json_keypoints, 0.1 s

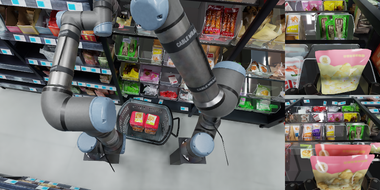R 451 -13 1372, 52 -7 -85, 14 99 0, 73. L 636 158 1180, 57 -8 -82, 14 99 -1, 72. Camera -171 -4 1775, 47 2 -88, 3 -100 -1
{"right": {"points": [388.3, -4.0, 1474.0, 444.7, -58.6, 1372.2, 457.4, 33.0, 1372.1]}, "left": {"points": [567.7, 168.4, 1278.2, 642.7, 204.1, 1180.0, 630.2, 112.5, 1180.7]}}

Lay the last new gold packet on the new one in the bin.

{"right": {"points": [388.5, -4.0, 1474.2, 444.8, -58.4, 1372.3, 457.4, 32.6, 1372.1]}, "left": {"points": [573.3, 166.1, 1277.4, 648.3, 201.4, 1179.3, 635.8, 110.6, 1179.9]}}
